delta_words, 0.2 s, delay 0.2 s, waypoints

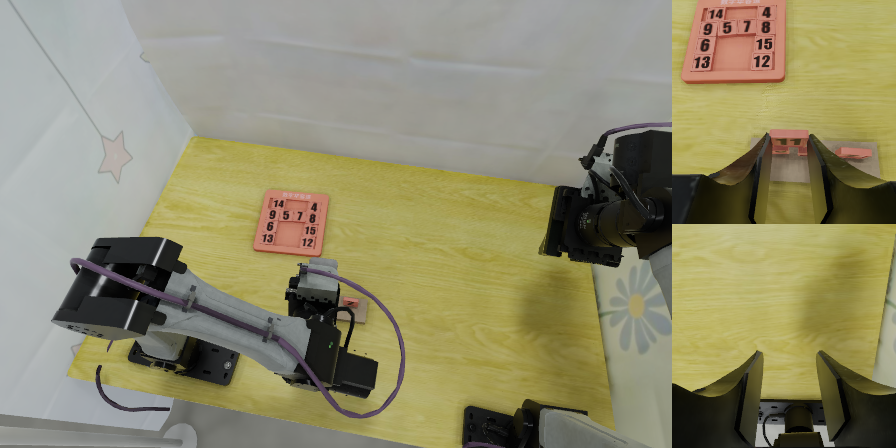R 355 570 276, 8 89 45, 98 2 -21, 45. L -35 689 255, 8 36 93, 99 5 -11, 28. Camera 781, 0 87 49, 100 0 0

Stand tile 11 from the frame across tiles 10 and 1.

R right 0 tipaway 0 open 1 L right 3 up 7 near 1 tipaway 6 cw 3 tipright 3 close 11
